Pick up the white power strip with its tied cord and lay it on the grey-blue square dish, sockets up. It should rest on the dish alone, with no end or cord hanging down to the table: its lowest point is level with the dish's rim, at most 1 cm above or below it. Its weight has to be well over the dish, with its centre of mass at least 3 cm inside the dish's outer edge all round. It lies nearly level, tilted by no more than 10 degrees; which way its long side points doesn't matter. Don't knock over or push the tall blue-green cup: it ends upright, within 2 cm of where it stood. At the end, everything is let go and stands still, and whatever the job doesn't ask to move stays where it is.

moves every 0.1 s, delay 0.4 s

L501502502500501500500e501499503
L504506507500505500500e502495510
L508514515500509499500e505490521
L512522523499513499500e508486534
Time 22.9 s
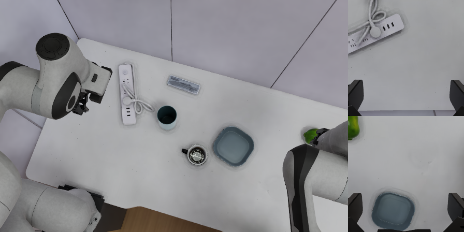C575 R593767285498600501470500405085e560681172 L437763331502600501468502405085e401680218

L514528528499517499500e511484543
L516534530500520499500e513485549
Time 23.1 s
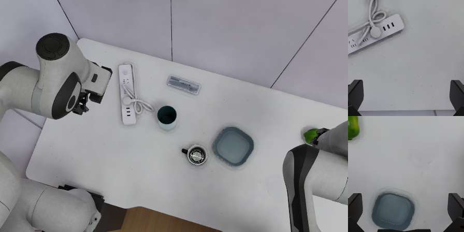C575 R593767285498600501470500405085e560681172 L438763332502600502466502406085e401680219

L518541531500522499500e516488553
L517547530500523499500e518492558
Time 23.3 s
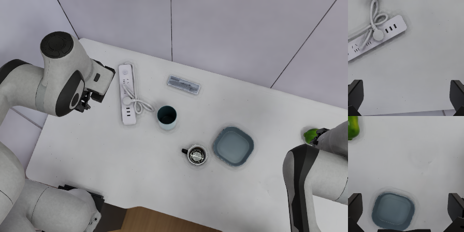C575 R593767285498600501470500405085e560681172 L439767335503600502459502409085e402678223

L517552530500524499500e521496562
L515556528500525499500e523501562
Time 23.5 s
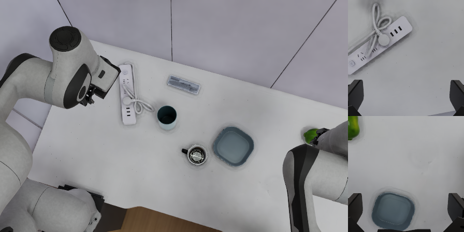C575 R593767285498600501470500405085e560681172 L442773341503600501447502415085e405675232

L513558523500524500500e524507560
L511558520501523500500e524511557
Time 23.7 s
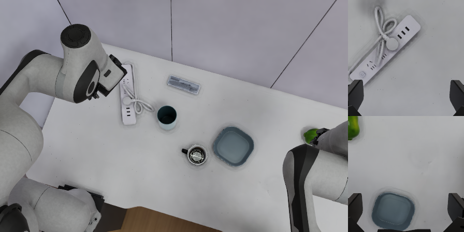C575 R593767285498600501470500405085e560681172 L445780345503600501436502423085e407673240

L509556515501522500500e523515551
L506552511501520501500e522517545
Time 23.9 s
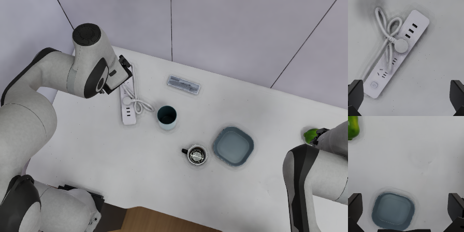C575 R593767285498600501470500405085e560681172 L448790351503600500423503436085e411672253

L504546508501518501500e520518539
L502538506501515501500e517517530
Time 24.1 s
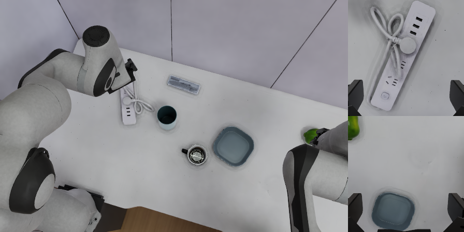C575 R593767285498600501470500405085e560681172 L451806357503600499411502455085e418674268

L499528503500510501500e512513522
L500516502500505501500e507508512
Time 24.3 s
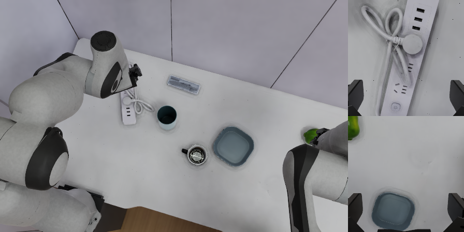C575 R593767285498600501470500405085e560681172 L452815359503600499406502467085e421676276

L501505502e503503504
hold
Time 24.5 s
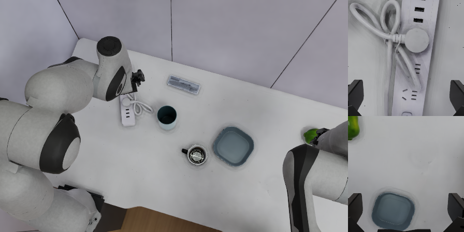C575 R593767285498600501470500405085e560681172 L453827360501600500401501483085e426681286

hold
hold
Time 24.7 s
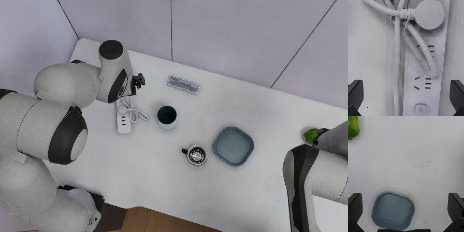C575 R593767285498600501470500405085e560681172 L453832361501600500401500489085e428683290

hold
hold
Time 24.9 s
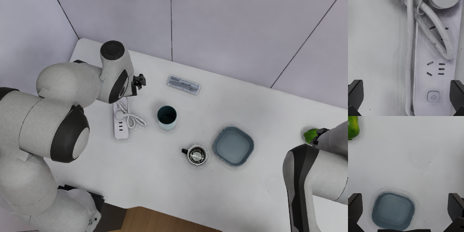C575 R593767285498600501470500405085e560681172 L453833361500600500401500490085e429684291

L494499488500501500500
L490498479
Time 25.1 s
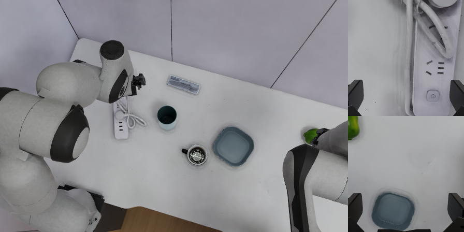C575 R593767285498600501470500405085e560681172 L453833361500600500401500490085e429684291

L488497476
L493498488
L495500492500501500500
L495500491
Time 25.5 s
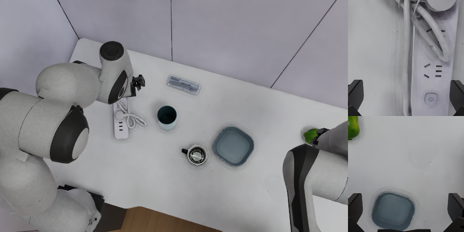C575 R593767285498600501470500405085e560681172 L453833360500600499400500490085e429684290

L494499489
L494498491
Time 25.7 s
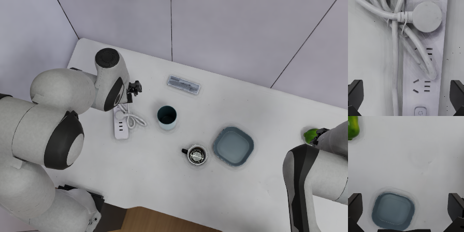C575 R593767285498600501470500405085e560681172 L450832355500600499400500490085e427681287

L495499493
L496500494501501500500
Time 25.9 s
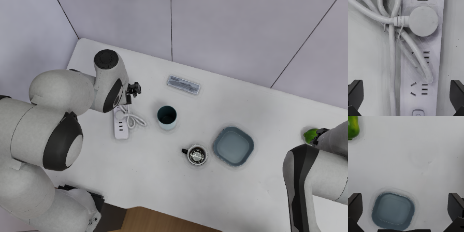C575 R593767285498600501470500405085e560681172 L449832353500600499400500491085e426681286

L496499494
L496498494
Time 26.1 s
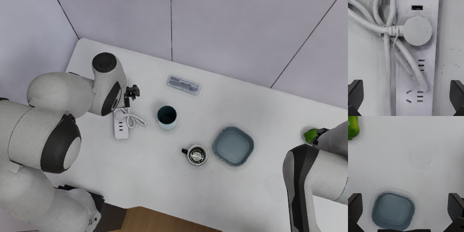C575 R593767285498600501470500405085e560681172 L448832351500600499400500491085e426680285

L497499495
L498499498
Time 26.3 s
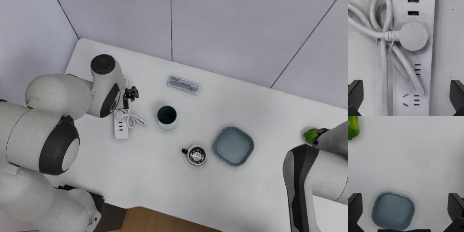C575 R593767285498600501470500405085e560681172 L447832349500600499400500492085e425680284

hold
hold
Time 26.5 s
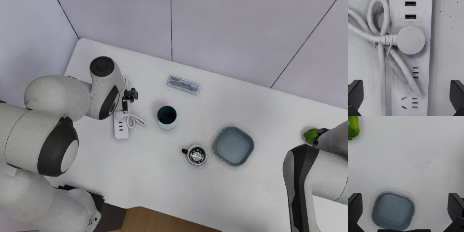C575 R593767285498600501470500405085e560681172 L446832348500600500400500492085e425679283

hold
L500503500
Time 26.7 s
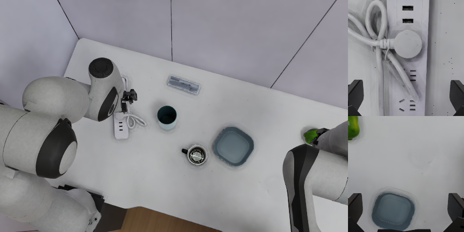C575 R593767285498600501470500405085e560681172 L446831347500600500400500492085e424679282

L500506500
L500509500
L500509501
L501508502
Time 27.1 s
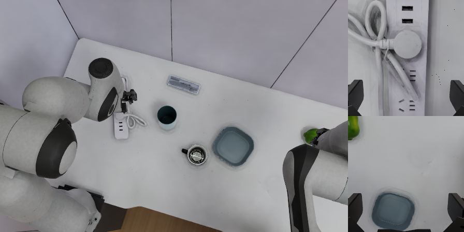C575 R593767285498600501470500405085e560681172 L446831347500600500400500492085e424679282

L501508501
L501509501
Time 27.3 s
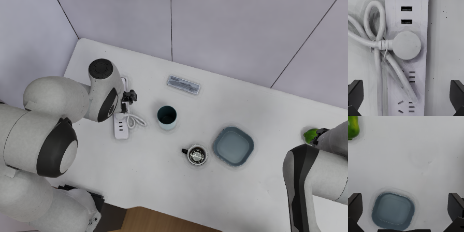C575 R593767285498600501470500405085e560681172 L446833347500600500400500492085e425679283

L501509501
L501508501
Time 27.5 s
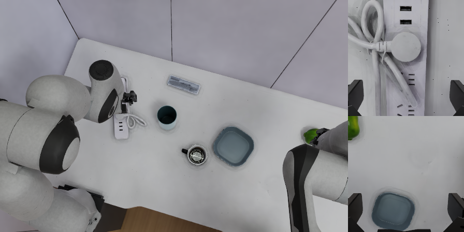C575 R593767285498600501470500405085e560681172 L445834347500600500400500492085e425680284

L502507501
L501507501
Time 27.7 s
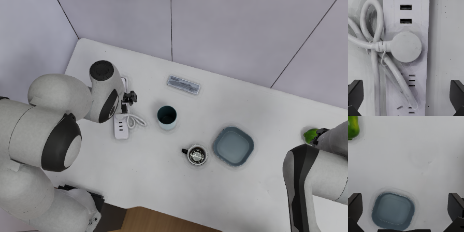C575 R593767285498600501470500405085e560681172 L445836347500600500400500492085e426681286

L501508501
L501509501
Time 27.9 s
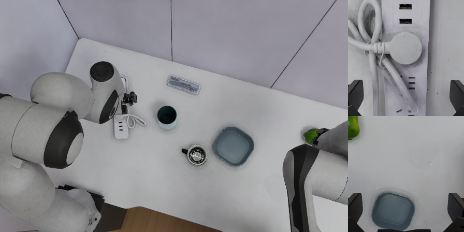C575 R593767285498600501470500405085e560681172 L445837347500600500400500492085e427682287

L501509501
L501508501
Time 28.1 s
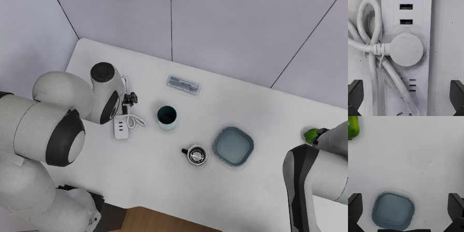C575 R593767285498600501470500405085e560681172 L445838347500600500400500492085e427682289

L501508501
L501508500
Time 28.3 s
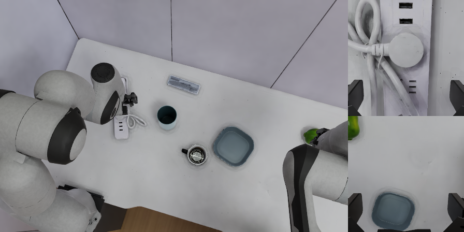C575 R593767285498600501470500405085e560681172 L445839347500600500400500492085e427683289

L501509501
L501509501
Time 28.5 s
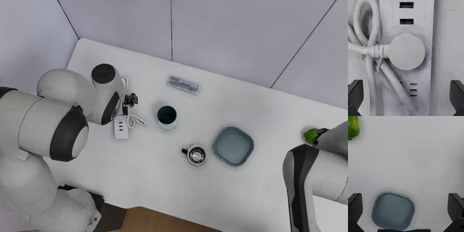C575 R593767285498600501470500405085e560681172 L446841347500600500400500492085e428684291

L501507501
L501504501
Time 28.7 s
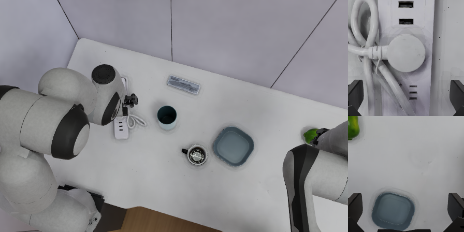C575 R593767285498600501470500405085e560681172 L445843347500600500400500492085e429685293

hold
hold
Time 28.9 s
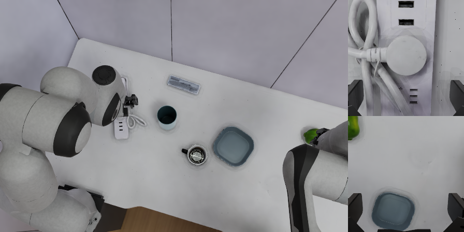C575 R593767285498600501470500405085e560681172 L445844347500600500400500492085e429686294

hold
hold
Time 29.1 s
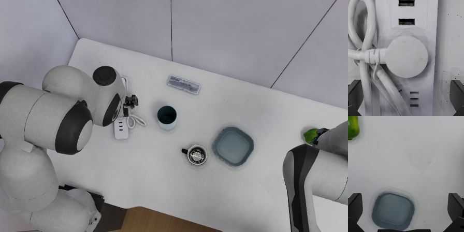C575 R593767285498600501470500405085e560681172 L445846347500600500400500492085e430687295

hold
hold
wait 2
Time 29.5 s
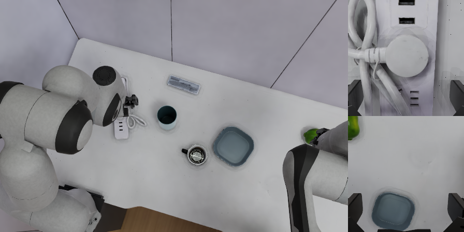C575 R593767285498600501470500405085e560681172 L446846347500600500400500492085e430687295

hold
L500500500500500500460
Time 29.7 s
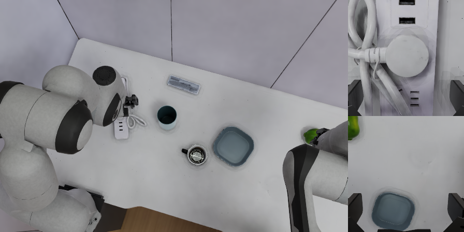C575 R593767285498600501470500405085e560681172 L446846347500600500400500492085e430687295

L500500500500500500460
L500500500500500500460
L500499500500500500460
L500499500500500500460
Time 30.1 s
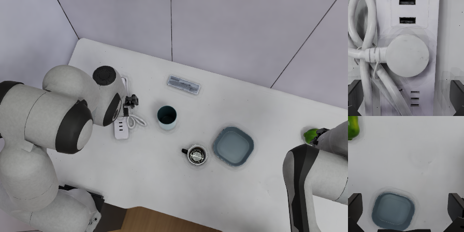C575 R593767285498600501470500405085e560681172 L446846347500600500400500492085e430687295

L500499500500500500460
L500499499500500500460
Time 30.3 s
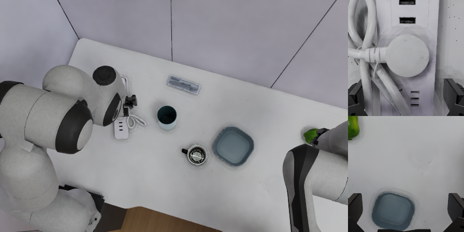C575 R593767285498600501470500405085e560681172 L446846347500600500400500492068e430687295

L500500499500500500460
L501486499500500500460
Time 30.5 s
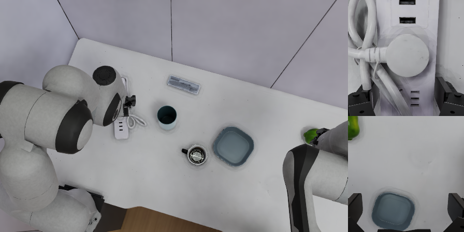C575 R593767285498600501470500405085e560681172 L446846347500600500400500492051e430687295

L501472499
L503456499
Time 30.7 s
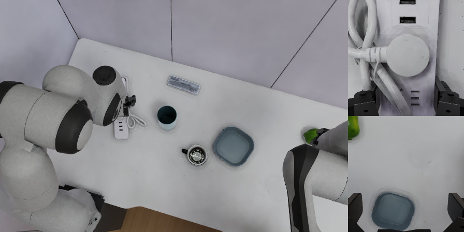C575 R593767285498600501470500405085e560681172 L446846347500600500400500492046e430687295

L505452497
L508454496
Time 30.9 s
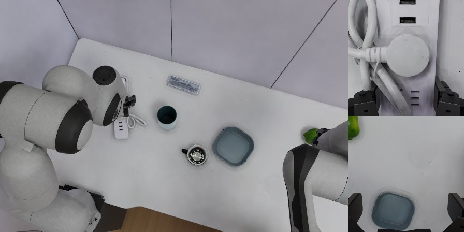C575 R593767285498600501470500405085e560681172 L446845347500600500400500492046e429686294

L510455495
L512455495
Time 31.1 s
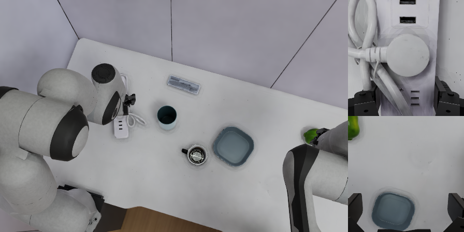C575 R593767285498600501470500405085e560681172 L446839347501600500400501492046e427683289

L513454494
L509473496
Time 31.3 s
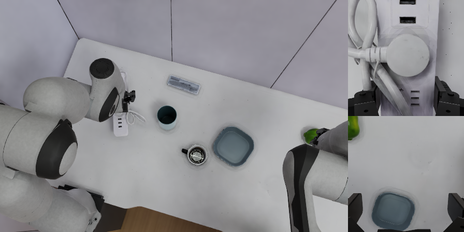C575 R593767285498600501470500405085e560681172 L447831347501600500400501492046e424679282

L503492499
L498505501
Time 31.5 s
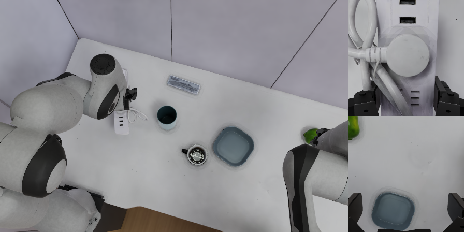C575 R593767285498600501470500405085e560681172 L450820346501600500400501492046e420675271

L499502502
L499497502
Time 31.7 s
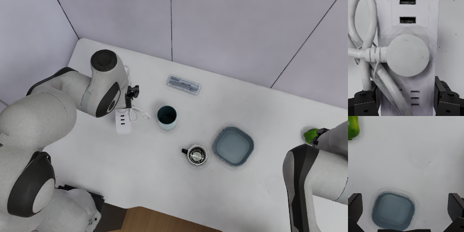C575 R593767285498600501470500405085e560681172 L452813345501600500400501492046e417673265

L499498501
hold
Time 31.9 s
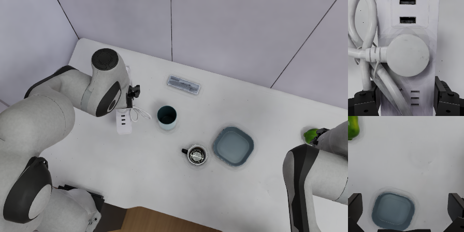C575 R593767285498600501470500405085e560681172 L453811344501600499400501492046e416673263

hold
hold
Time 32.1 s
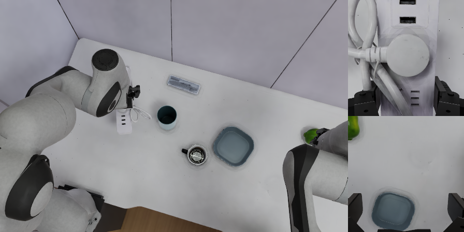C575 R593767285498600501470500405085e560681172 L453811344501600500400501492046e416673264

L507500502e503501503
L527499506500502501490e510502511
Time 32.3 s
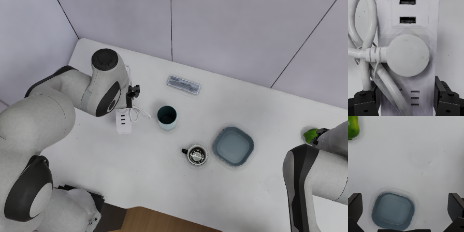C575 R593767285498600501470500405085e560681172 L453811344501600500400501492046e416673263

L557499508501504502490e522505521
L587501505501505503490e534510529
